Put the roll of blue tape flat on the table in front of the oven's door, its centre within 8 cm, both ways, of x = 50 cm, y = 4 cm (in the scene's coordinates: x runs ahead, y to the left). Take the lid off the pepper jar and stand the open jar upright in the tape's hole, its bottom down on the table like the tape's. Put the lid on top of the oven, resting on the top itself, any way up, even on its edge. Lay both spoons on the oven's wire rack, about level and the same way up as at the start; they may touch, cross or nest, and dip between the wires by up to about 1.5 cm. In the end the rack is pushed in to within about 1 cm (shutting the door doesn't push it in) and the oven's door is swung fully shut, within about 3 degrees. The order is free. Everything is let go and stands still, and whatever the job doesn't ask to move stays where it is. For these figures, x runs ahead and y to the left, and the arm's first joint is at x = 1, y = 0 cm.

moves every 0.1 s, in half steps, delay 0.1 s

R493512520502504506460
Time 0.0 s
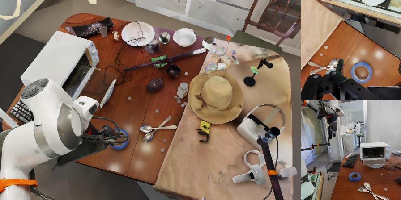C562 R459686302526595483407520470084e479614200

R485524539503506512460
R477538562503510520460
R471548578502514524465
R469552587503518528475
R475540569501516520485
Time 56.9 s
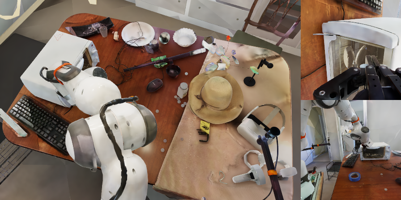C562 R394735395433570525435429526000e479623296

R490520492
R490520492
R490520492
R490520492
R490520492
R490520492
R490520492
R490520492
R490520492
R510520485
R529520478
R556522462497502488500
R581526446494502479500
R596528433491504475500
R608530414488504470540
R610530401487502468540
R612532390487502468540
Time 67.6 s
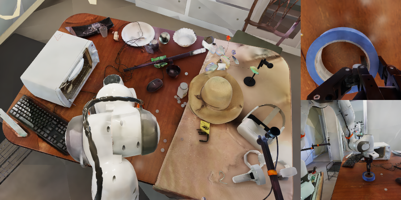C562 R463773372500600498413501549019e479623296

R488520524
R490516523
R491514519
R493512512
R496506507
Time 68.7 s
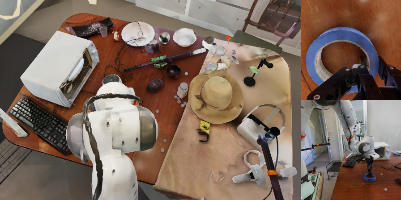C562 R462775376501600500413501550019e478625298

R499502498500500500529
R499502498500500500529
R499500498500500500520
R501498498500500500511
R502496499
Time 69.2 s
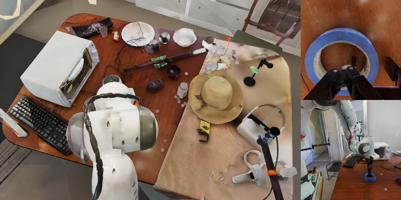C562 R462776375500600500413500550047e478625299

R502496499
R502496499
R501496498
R501496498
R501496498
R501496498
R501496498
R501496498
R501496498
R501474498
R501452498
R501414496
R501384489
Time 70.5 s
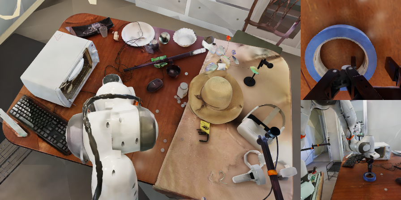C562 R462773377501600501413500550048e478624297

R509356487
R516340483
R538350488495498503500
R556366492495496503500
R572412500495496503536
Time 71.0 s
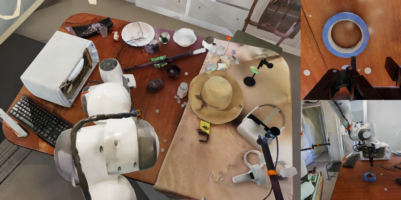C562 R465748380502600502414501552048e478614284

R581452508495496503536
R574484514495496505534
R576502521493496506524
R577508525493496506515
R579510533493496506505
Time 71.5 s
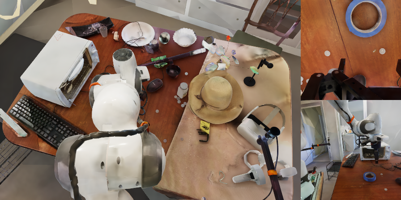C562 R482738382503600502415501552082e481611278

R558512530493496506500
R558514532494494508500
R561514534494494508500
R572512537496494507500
R560512532496496507500
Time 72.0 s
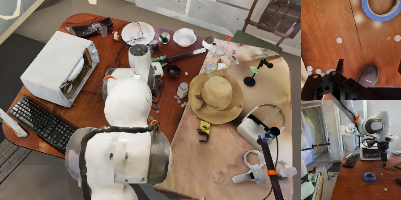C562 R496738386503600502414502552084e485613281

R563514533496496507500
R565514535496496507500
R574512538496496507500
R559512534496496507500
R561514536494496508500
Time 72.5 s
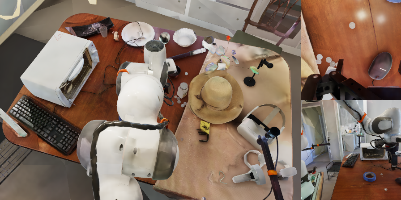C562 R510738391503600502415502552084e489616285

R565514537494494508500
R575514540496494507500
R559516536496496507500
R564516537496496507500
R566518538496496509500
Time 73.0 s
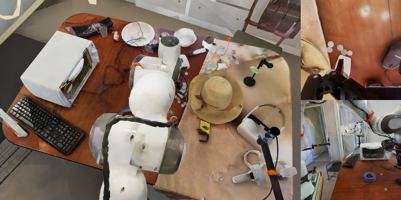C562 R524737396504600501415503552084e494620290

R576516544498494509500
R562516538498494509500
R564526537498496509500
R564534539496496507500
R565538541496496507500
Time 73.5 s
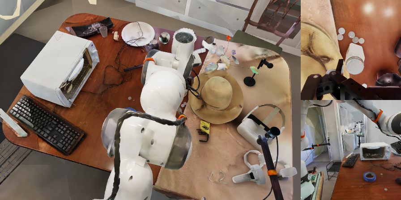C562 R537738400504600501415503552084e499625295

R550536534498494509500
R535546530498494509500
R520550522498494509500
R511552518498496509500
R507548517498496509500
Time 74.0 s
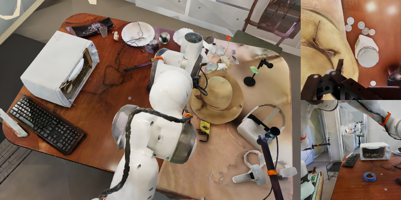C562 R546744404503600500415503552084e503632299

R505538517500496506500
R504532515500496506500
R502530514502496506500
R501530512502496506500
R501532512502496506500
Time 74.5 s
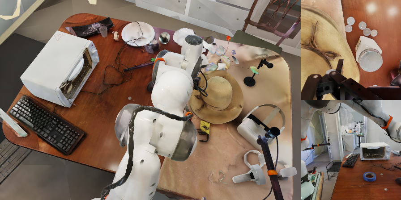C562 R547748404503600499415503552084e504635302

R502534514502496506500
R502532514503496505500
R502528514503496505500
R502522514503496505500
R502518514503496505500
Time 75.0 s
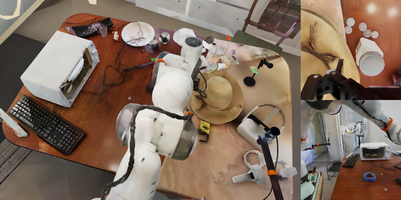C562 R547751404502600498415503552084e505636303

R502514514503496505500
R502514514503496505500
R501514512503496505500
R501514512503496503500
R502512508
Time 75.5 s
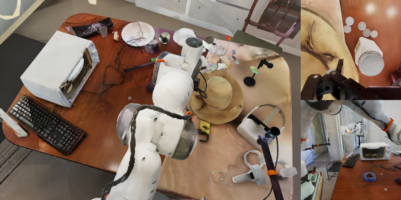C562 R547752405501600499414502551084e505637303

R502506506
hold
hold
R498496499
R497496497
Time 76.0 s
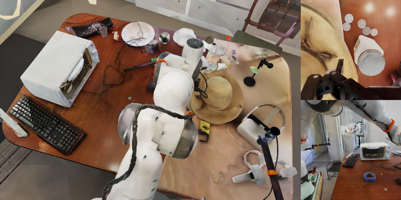C562 R547754406501600500414500550084e505639304

R497498497
R497498497
R497498497
R497498497
R497498497
R497498497
R497498497498500501460
R498498499498500501460
R498498499498500501460
R498498499498500501460
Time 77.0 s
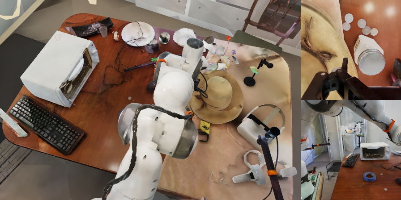C562 R547753406501600500414500550066e505639304

R498498501498500501460
R498498501498500501460
R498498501498500501460
R499498502500500500460
R501476502500500500460
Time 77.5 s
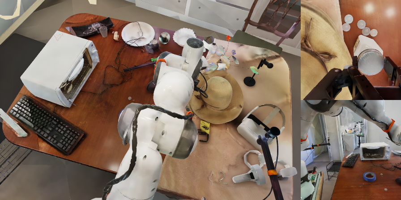C562 R547753406500600499413501550043e505638304

R501454504
R489424497
R474402488
R447410473
R427430457
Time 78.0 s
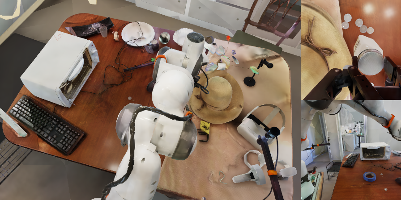C562 R546745407500600499413501549043e504635302

R413456446
R407478438
R407490436
R409496437504506499490
R435496449504506499490
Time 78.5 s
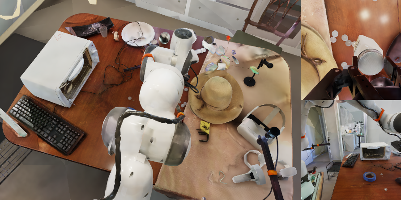C562 R530738400499600497412501548043e498626296

R435496449506506498490
R433494449506506498490
R422496446505506497490
R434494455505504497490
R430492454505504497490
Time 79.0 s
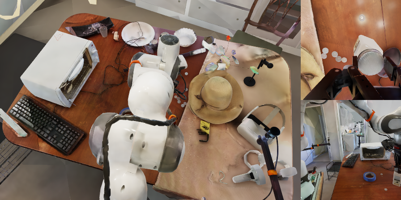C562 R517738393499600497413501549043e492620290

R430492452507504496490
R422494448507506496490
R441494456507504496490
R436494455507504496490
R434494453507504496490
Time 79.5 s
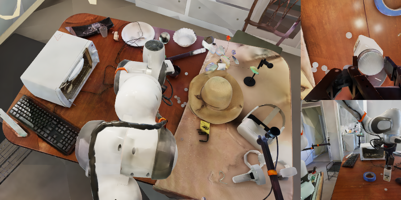C562 R503738387499600497413501549043e487615284

R425494450505504497490
R439494458505504497490
R437494457507504496490
R434494455508504498490
R427496451508504498490
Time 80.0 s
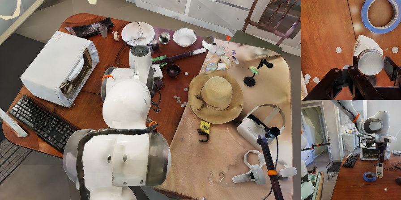C562 R490738380499600497413501548043e483612279

R442496460508504498490
R444498461508506498490
R452502465508506498490
R456504468506506498490
R459506471506504498490
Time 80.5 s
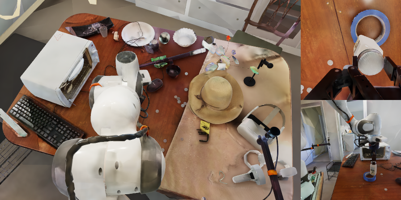C562 R479739374499600497413501549043e480609275

R467504476506504498490
R474502480508504498490
R481504484508504498490
R489508489508504498490
R491510490508504498490
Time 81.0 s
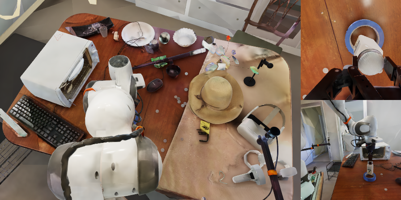C562 R473741371499600497413501549043e479609274

R494512491508504498490
R492514492506504498490
R492512494506504498490
R495508497506504498490
R496506499506504498490
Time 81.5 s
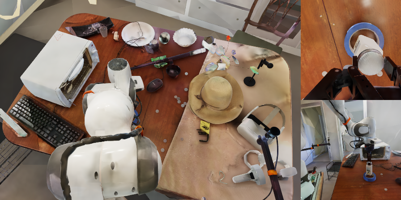C562 R472743369499600497413501549043e479609274

R498504501506502498490
R498504501506502498490
R498504501506502498490
R498504501505502497490
hold
hold
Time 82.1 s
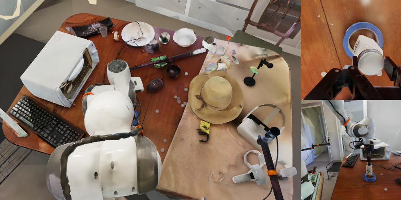C562 R471744369500600499413500550043e478609274

R501496498
R504496499
R504494499
R504496499
R501496498
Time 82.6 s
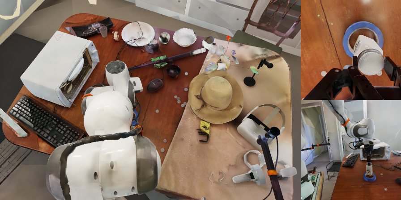C562 R471744370500600500413501550043e478609274

R501498498
hold
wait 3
R500510500
R500518500
R501530502
